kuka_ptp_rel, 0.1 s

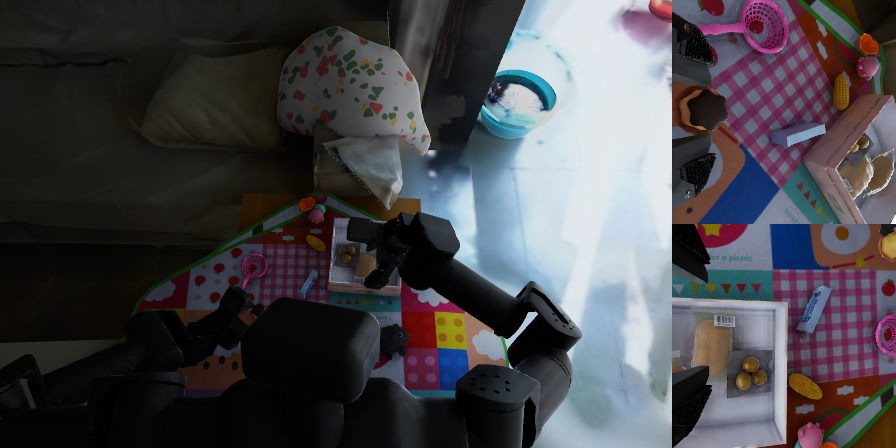R joints -41 -40 56 -111 8 57 66, 419 -105 124, 3 36 -93, 100 -7 0, 73. L joints -5 69 -50 -127 54 27 18, 314 162 69, 50 -41 -76, -64 -77 -1, 44. Camera -39 -16 1307, 44 -1 -90, 1 -100 1

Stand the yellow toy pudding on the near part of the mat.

R: GRIP(73.3)
L: PTP_REL {A1 1.43, A2 0.83, A3 -0.59, A4 -0.14, A5 -0.83, A6 -1.66, A7 0.43}
L: GRIP(0.0)
